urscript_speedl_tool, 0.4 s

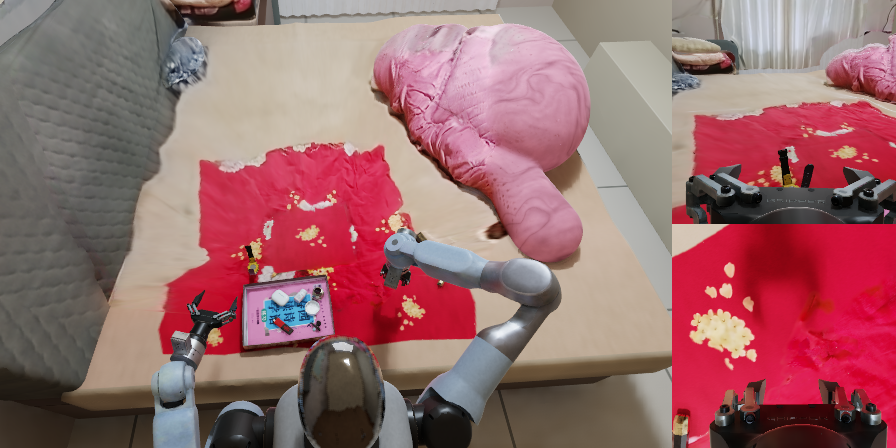R 203 1237 603, 6 99 16, -93 0 37, 55. L -352 1116 506, 18 28 94, 98 0 -19, 103. Camera 1322, 0 83 56, 100 0 0

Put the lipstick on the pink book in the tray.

speedl(in_tool([-0.152, -0.212, 0.031, 0.03, -0.01, 0.24]), a=5) # right
rq_move(134) # right
speedl(in_tool([0.000, 0.000, 0.000, 0.00, 0.00, 0.00]), a=5) # left
rq_move(0) # left
